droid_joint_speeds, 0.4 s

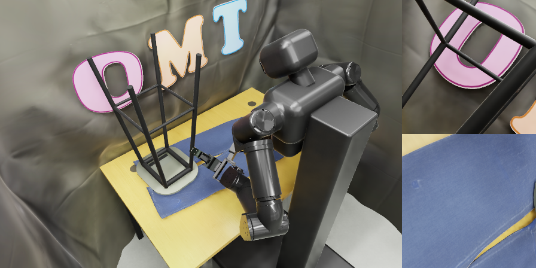R joints 28 -34 34 -141 8 60 15, 231 -75 115, 41 43 -81, 80 -60 9, 68. L joints 50 23 -13 -129 -43 16 47, 305 269 297, 94 26 23, 33 -51 -79, 85. Camera -491 762 1208, 62 -42 -66, -61 -79 -7

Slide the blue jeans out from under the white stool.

[-0.56, 0.03, 0.54, 0.17, 0.11, 0.31, 0.27, 0.48, -0.21, 0.06, 0.05, 0.20, -0.40, 0.09, 0.24, 0.28]
